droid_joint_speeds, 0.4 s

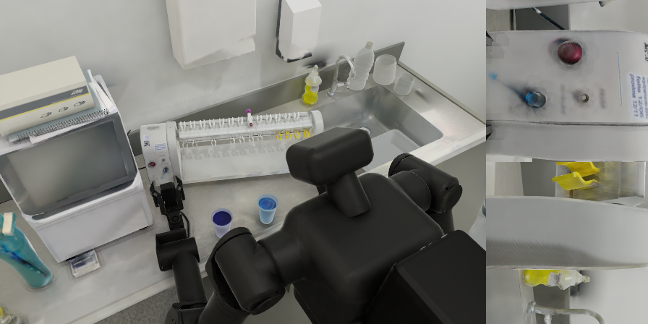R joints 15 -19 11 -107 -16 -2 -36, 484 -313 92, 93 -35 -2, -35 -93 0, 94. L joints -6 19 -15 -84 19 -3 3, 601 226 70, 98 -17 -5, -17 -99 0, 67. Camera -293 402 1100, 60 -33 -73, -48 -88 0

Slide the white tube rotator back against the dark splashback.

[-0.13, -0.07, 0.01, 0.14, -0.11, -0.01, 0.09, 0.13, -0.05, -0.02, -0.02, 0.07, -0.01, -0.02, 0.00, 0.38]
